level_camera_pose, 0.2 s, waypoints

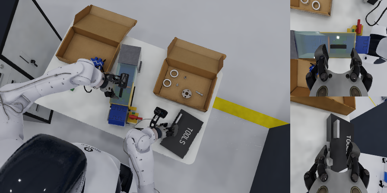R 148 1239 159, 73 59 34, 68 -59 -44, 62. L -125 1137 328, 55 83 -10, -17 -1 -99, 74. Camera 1321, 1 97 25, 100 -1 0
R537810290573559534568441456062 L469784332555583490483499401074

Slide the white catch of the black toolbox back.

R532808285561570538577459452052 L464775334555583490483500401075
